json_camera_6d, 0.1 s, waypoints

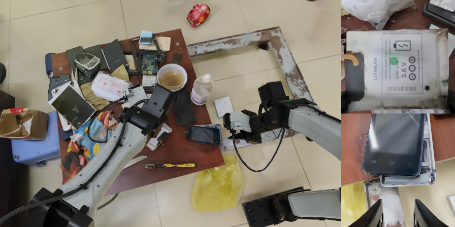R 208 68 747, -57 32 76, -2 -93 37, 31. L -96 7 718, -24 -12 96, 90 -40 18, 90. Camera 768, 1 -32 -95
{"right": {"position": [0.208, 0.068, 0.747], "rotation": [-0.825, -0.199, -0.530, -0.017, -0.927, 0.375], "gripper": 0.031}, "left": {"position": [-0.096, 0.007, 0.718], "rotation": [-0.369, -0.907, -0.204, 0.897, -0.405, 0.177], "gripper": 0.090}}

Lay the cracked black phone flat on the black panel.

{"right": {"position": [0.211, 0.049, 0.712], "rotation": [-0.815, -0.214, -0.538, 0.038, -0.947, 0.320], "gripper": 0.030}, "left": {"position": [-0.104, 0.013, 0.744], "rotation": [-0.587, -0.749, -0.306, 0.718, -0.657, 0.232], "gripper": 0.075}}
